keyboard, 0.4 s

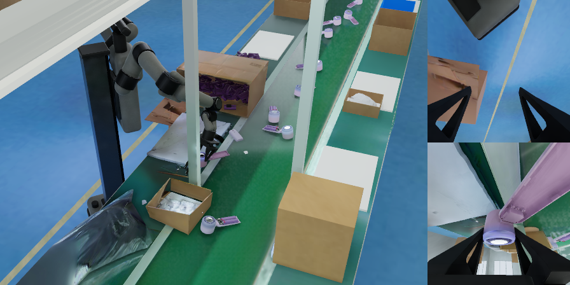R -56 1388 1821, -30 90 -33, 75 1 -67, 56. L -526 1441 2543, 0 100 1, -98 0 19, 89. Base. Camera 1449, 0 58 81, 100 0 0

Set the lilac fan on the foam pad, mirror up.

R> a31 r4 w46 i1 q11 l2 x7 B 0 0 -0.1
